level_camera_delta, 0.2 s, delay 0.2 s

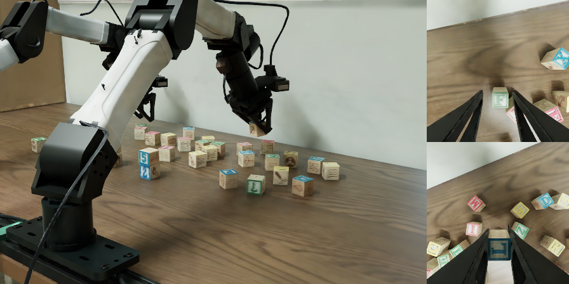R 113 254 1112, 41 88 25, 50 1 -87, 30. L -186 288 1373, 32 91 27, 65 0 -76, 47. Camera 341, 0 25 97, 100 -1 0

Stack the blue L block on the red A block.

R425476395506560505490 L499501498500500500499
